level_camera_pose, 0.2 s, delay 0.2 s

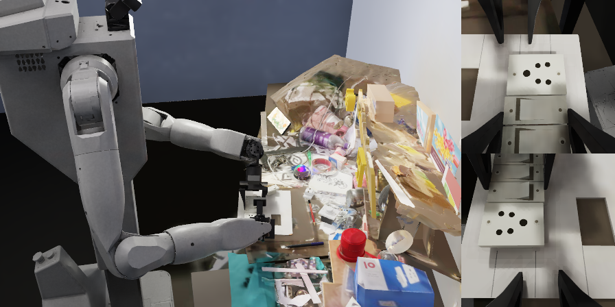R 99 1290 1419, 5 69 73, 100 -1 -6, 31. L 81 1277 1522, -4 70 -71, -100 0 6, 56. Base. Camera 1307, 0 56 83, 100 0 0
R525822605505569573600499494031 L520819630496570429400500506056 B500500500

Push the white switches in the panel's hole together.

R525824604505570571600500493031 L520819631496570429400500506071
